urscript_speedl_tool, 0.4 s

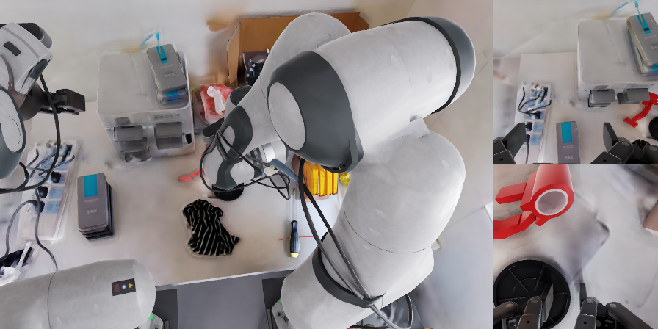R 39 919 465, 0 100 0, 80 0 60, 34. L -321 557 401, -4 89 45, 99 -1 11, 89. Camera 934, 6 88 48, 100 -7 0

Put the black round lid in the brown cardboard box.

speedl(in_tool([0.002, -0.001, -0.005, 0.00, 0.01, 0.00]), a=5) # right
rq_move(255) # right
speedl(in_tool([0.000, 0.000, 0.000, 0.00, 0.00, 0.00]), a=5) # left
rq_move(1) # left
